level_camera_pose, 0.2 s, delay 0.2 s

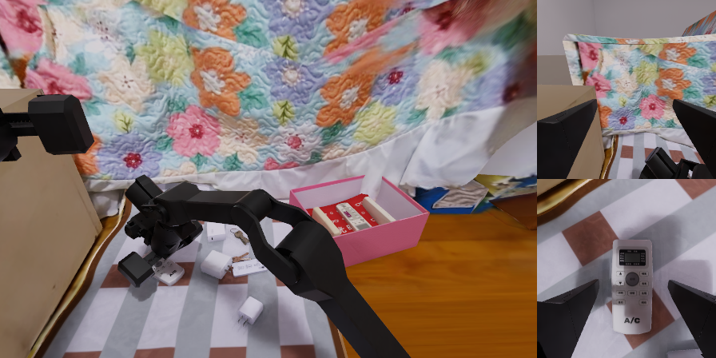R -253 532 465, -39 89 25, 53 0 85, 80. L -303 124 359, -12 -4 99, 99 1 12, 86. Camera 569, 0 55 84, 100 0 0
R437633366461589525553500585080 L424531340488496599599501512086

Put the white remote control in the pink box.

R437637366461589524553500585079 L424532341488498599599500512086
